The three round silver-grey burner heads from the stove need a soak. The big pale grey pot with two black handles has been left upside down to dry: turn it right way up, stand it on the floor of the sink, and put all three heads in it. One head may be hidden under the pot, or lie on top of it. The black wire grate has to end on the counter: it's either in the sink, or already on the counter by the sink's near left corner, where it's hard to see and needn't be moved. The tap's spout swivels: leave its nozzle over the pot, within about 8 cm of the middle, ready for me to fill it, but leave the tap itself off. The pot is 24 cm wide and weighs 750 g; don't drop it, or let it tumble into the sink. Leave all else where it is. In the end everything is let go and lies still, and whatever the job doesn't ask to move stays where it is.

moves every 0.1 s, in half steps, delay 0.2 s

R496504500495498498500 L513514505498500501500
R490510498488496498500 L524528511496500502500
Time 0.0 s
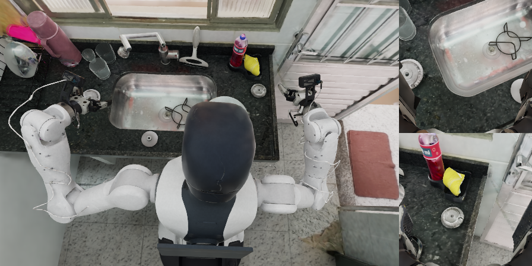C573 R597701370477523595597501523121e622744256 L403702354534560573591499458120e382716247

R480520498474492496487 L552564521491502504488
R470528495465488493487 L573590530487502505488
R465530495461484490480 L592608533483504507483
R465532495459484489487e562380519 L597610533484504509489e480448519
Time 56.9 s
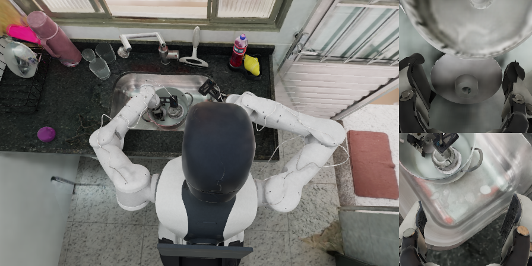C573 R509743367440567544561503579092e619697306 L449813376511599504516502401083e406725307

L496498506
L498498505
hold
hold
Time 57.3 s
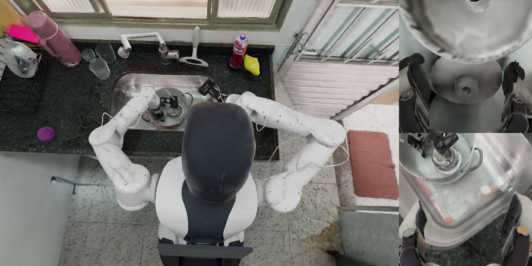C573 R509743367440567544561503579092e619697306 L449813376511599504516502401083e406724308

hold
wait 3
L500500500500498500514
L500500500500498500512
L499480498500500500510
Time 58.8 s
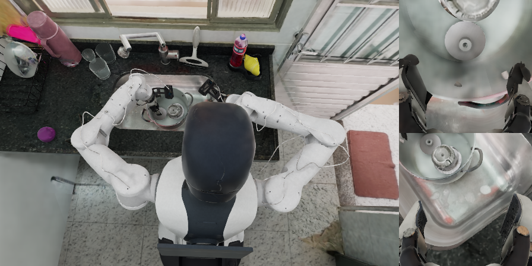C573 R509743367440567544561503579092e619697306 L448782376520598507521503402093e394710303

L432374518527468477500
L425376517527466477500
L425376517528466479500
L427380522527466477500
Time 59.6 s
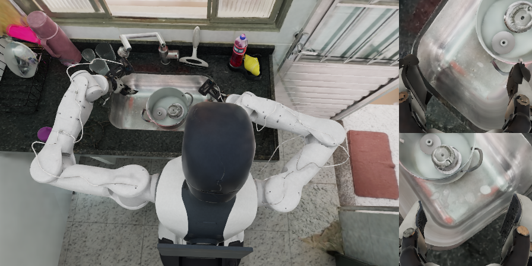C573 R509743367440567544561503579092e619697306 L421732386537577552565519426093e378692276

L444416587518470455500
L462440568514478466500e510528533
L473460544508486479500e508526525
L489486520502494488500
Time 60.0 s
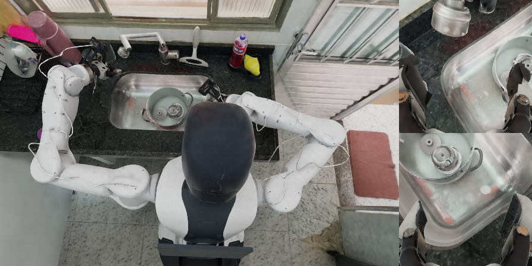C573 R509743367440567544561503579092e619697306 L410713401544557570582506444093e378692278

L496500506
hold
hold
hold
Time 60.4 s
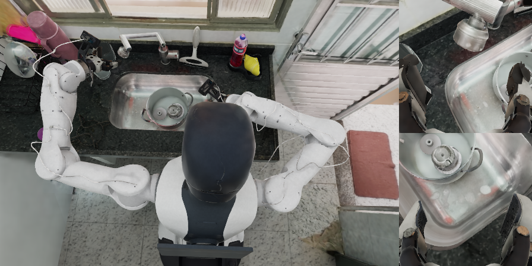C573 R509743367440567544561503579092e619697306 L408710405544552573585501447093e379695281

L506506508
L513512514
L528526529500500500495
L536536543500500500495
L547546549500502500495
L546544552
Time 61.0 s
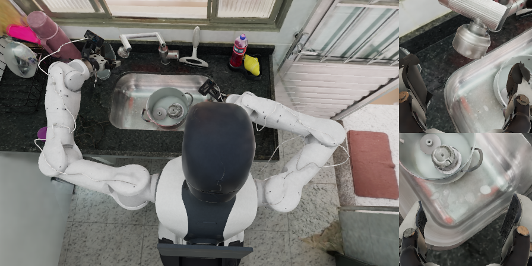C573 R509743367440567544561503579092e619697306 L411713409544552573585502448091e381697284

L548532521499496498488
L548520490499492498489
L549510462500492500486
L553508447499492503491
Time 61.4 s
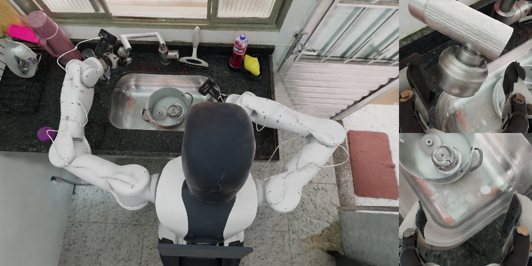C573 R509743367440567544561503579092e619697306 L420720416542551575587501450081e384701290

L568508441498492501494
L580508442499494498500
L580506448500494500500e493502479
L570504455498490501500e498508490
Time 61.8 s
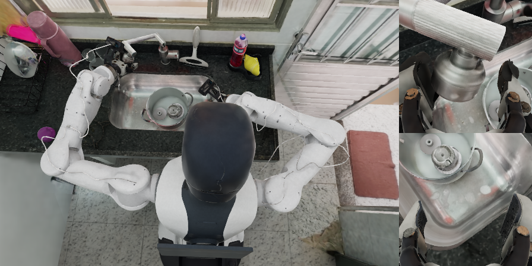C573 R509743367440567544561503579092e619697306 L428721408535551579591501459072e380699283

L576504459500490500500
L578502464500490500500
L581502472500490500500
L584502477500490500500
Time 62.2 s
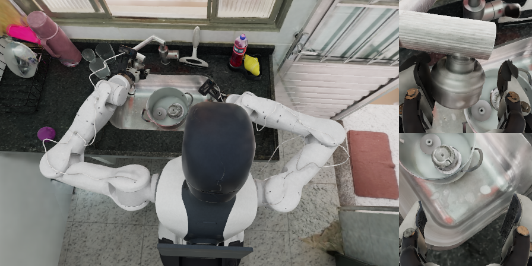C573 R509743367440567544561503579092e619697306 L440721400526552582595502468071e380700282

L584502484499492498500
L582500489499492498500
L560498494
L545498494500498500500e524524531
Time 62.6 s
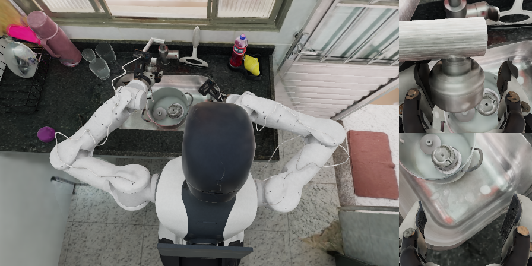C573 R509743367440567544561503579092e619697306 L454722397518552584597501478071e384706289

L517498499e515518515
L514498496
L504500498
hold
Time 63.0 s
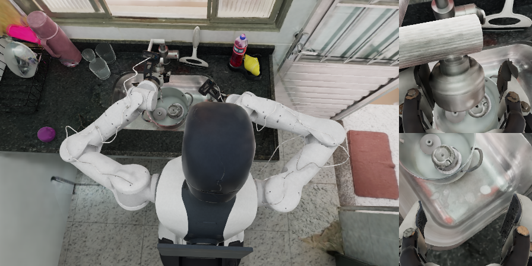C573 R509743367440567544561503579092e619697306 L461722396516552584598501480071e388709296

hold
L502500499500502500523
L501500497500502500523
L498496490500500500516
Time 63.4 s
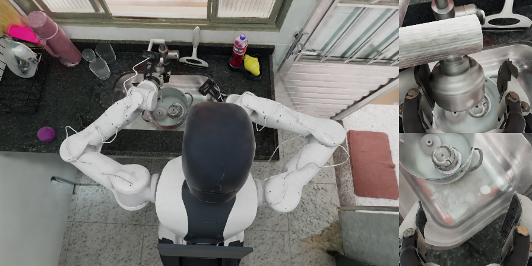C573 R509743367440567544561503579092e619697306 L461722396516552584598501480074e388709295

L492492482
L485482461
L480474443
L479468435
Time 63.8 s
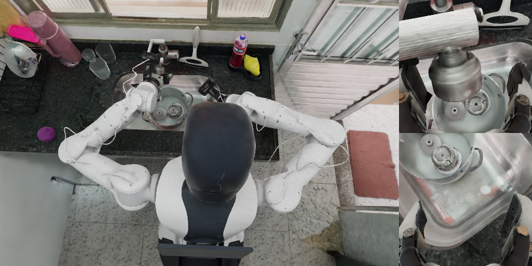C573 R509743367440567544561503579092e619697306 L461721393517552584598501479093e387708293

L478470433e472476445
L482478453e481486456
L489488470
L494496485
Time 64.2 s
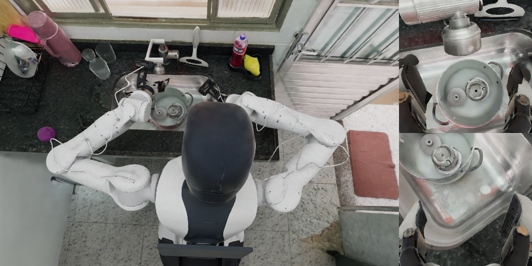C573 R509743367440567544561503579092e619697306 L457715381517552584598501479093e382704285

L496496495
hold
hold
hold
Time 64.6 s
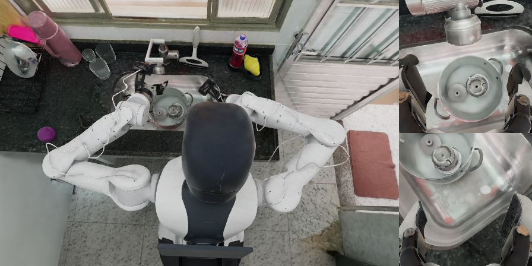C573 R509743367440567544561503579092e619697306 L456714378517552584598501479093e380702282

hold
hold
hold
hold
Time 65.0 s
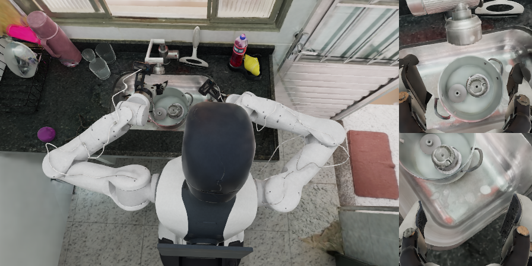C573 R509743367440567544561503579092e619697306 L456714378517552584598501480093e380702282

hold
hold
hold
hold
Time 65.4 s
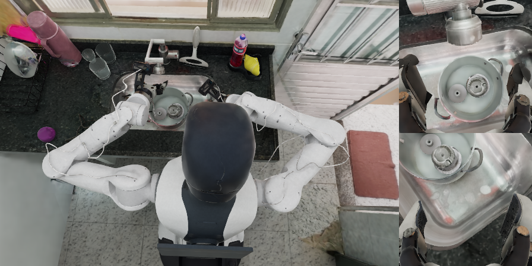C573 R509743367440567544561503579092e619697306 L456714378517552584598501480093e380702282

hold
hold
hold
hold
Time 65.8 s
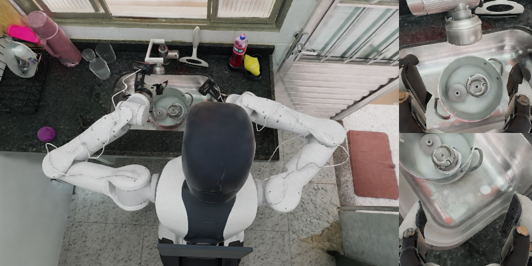C573 R509743367440567544561503579092e619697306 L456714378517552584598501480093e380702282

done
